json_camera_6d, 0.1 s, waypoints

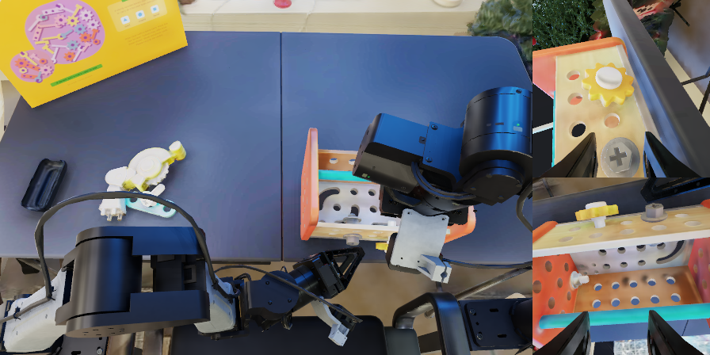R 200 34 543, 5 18 98, -99 -15 8, 43. L 148 136 646, 85 -39 35, -23 31 92, 36. Camera 670, 1 -48 -88
{"right": {"position": [0.200, 0.034, 0.543], "rotation": [-0.163, 0.971, -0.174, -0.985, -0.151, 0.079], "gripper": 0.043}, "left": {"position": [0.148, 0.136, 0.646], "rotation": [0.463, 0.870, -0.171, -0.235, 0.306, 0.923], "gripper": 0.036}}

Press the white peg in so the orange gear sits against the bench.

{"right": {"position": [0.200, 0.034, 0.543], "rotation": [-0.167, 0.971, -0.173, -0.985, -0.156, 0.074], "gripper": 0.043}, "left": {"position": [0.152, 0.148, 0.645], "rotation": [0.477, 0.862, -0.170, -0.222, 0.306, 0.926], "gripper": 0.036}}
